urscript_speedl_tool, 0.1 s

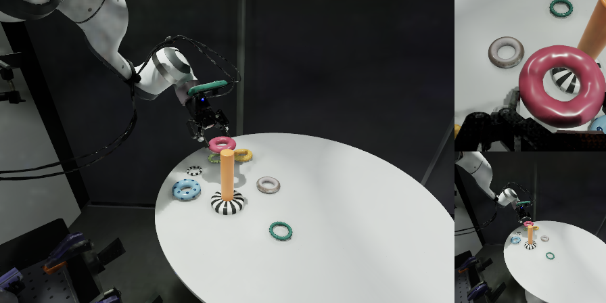R -38 356 692, 46 75 -48, -71 -1 -70, 86. Camera 512, -1 49 87, 100 2 0

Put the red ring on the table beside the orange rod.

speedl(in_tool([-0.122, -0.015, 0.089, -0.02, 0.03, 0.06]), a=5)
rq_move(32)
